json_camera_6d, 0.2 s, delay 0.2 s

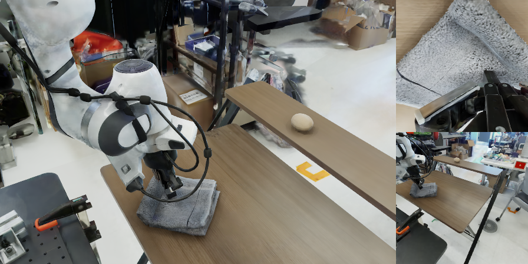R -65 144 860, 14 77 63, -52 -48 70, 0. Camera 625, 0 -83 -55
{"arm": {"position": [-0.065, 0.144, 0.860], "rotation": [-0.844, 0.425, -0.329, -0.518, -0.484, 0.705], "gripper": 0.000}}

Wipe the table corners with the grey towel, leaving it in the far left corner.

{"arm": {"position": [-0.107, 0.111, 0.912], "rotation": [-0.858, 0.410, -0.310, -0.493, -0.483, 0.724], "gripper": 0.000}}
